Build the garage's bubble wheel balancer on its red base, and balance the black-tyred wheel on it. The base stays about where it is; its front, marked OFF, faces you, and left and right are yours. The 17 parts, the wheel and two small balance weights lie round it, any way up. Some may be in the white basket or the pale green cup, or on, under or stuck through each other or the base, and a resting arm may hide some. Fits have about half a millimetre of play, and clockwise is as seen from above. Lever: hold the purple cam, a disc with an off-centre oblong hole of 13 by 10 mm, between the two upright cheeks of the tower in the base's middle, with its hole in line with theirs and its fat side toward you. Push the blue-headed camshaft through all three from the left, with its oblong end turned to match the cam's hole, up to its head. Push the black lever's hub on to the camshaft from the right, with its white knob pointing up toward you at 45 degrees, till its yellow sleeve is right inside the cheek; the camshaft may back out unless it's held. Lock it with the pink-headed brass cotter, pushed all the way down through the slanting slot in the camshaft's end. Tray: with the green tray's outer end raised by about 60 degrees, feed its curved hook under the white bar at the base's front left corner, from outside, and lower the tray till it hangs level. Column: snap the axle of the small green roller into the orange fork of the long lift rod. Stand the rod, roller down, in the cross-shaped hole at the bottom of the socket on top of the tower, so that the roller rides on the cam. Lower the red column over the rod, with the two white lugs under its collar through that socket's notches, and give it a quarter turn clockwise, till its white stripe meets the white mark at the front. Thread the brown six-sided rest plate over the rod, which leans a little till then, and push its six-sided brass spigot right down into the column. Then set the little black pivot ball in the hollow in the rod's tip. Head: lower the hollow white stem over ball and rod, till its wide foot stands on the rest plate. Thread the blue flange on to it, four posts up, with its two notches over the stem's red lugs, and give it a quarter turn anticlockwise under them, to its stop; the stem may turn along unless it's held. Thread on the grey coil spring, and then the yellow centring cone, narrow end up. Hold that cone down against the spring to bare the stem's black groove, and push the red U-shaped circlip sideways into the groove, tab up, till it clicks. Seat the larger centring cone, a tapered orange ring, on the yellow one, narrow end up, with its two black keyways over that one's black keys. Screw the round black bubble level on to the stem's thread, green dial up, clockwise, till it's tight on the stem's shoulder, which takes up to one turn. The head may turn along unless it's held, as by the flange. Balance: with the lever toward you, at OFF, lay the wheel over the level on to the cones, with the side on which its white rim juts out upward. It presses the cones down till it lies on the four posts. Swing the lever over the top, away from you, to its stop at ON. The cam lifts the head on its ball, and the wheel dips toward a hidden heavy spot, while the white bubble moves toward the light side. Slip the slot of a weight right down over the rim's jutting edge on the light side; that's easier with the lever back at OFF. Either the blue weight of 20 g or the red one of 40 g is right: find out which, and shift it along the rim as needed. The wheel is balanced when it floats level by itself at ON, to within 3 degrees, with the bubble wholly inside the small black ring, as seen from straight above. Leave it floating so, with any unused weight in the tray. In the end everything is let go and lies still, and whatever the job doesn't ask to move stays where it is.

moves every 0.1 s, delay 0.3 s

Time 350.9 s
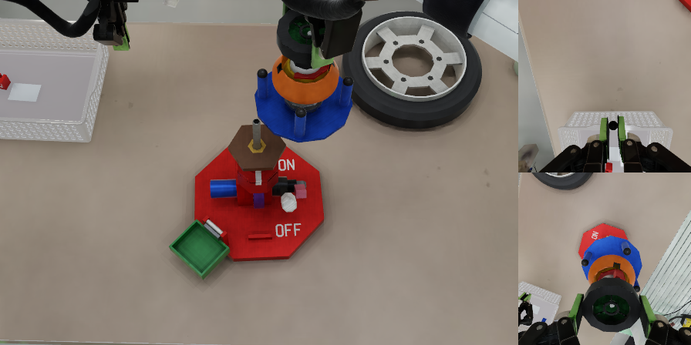C562 R518623348500600500536500407063e594581262 L443677391500600500501500400010e410588278

R550500501 L498467450
R550499501 L497467451
R549499501e525503483 L497467452
R547499500e521503482 L497469454
R533499500 L497478467
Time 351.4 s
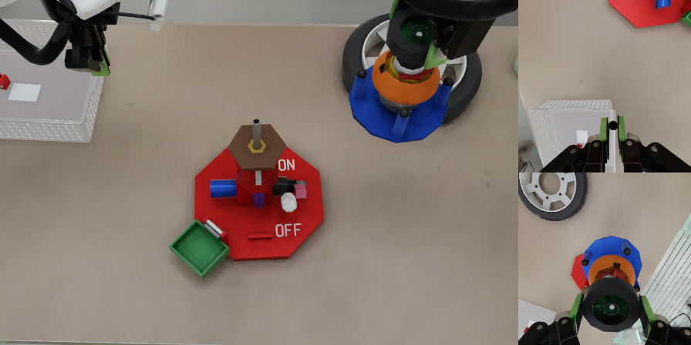C562 R543623348500600500536500407063e612581256 L443662368501600500501500400010e391582262

R520499500 L497486479
R506498500 L498495492
R502498501 L499497497
R499498500 L498498500
R499498500 L497498500
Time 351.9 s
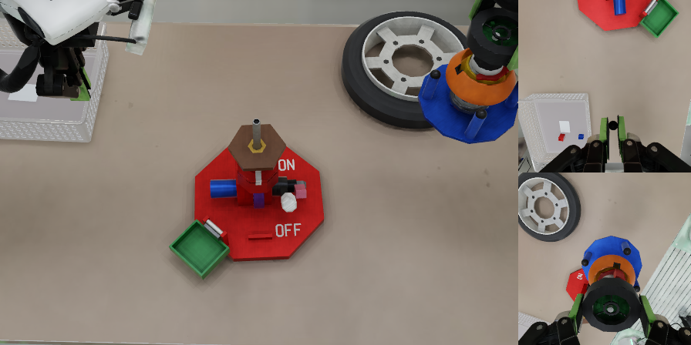C562 R559623348500600500536500407063e620582250 L443652353501600500501500400010e379582252

R499498500 L497498500
R499498500 L498498500
R500498501 L499498499
L499498499
hold
